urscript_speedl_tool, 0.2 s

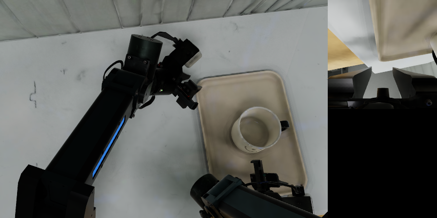R 260 712 9, 78 58 23, -14 -20 97, 43. L 67 711 265, 69 68 24, -56 30 77, 43. Camera 759, 0 96 27, 100 0 0

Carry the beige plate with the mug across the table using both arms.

speedl(in_tool([-0.143, -0.061, -0.028, 0.00, 0.00, 0.00]), a=5) # right
rq_move(119) # right
speedl(in_tool([0.010, -0.004, -0.219, 0.01, 0.00, -0.02]), a=5) # left
rq_move(118) # left
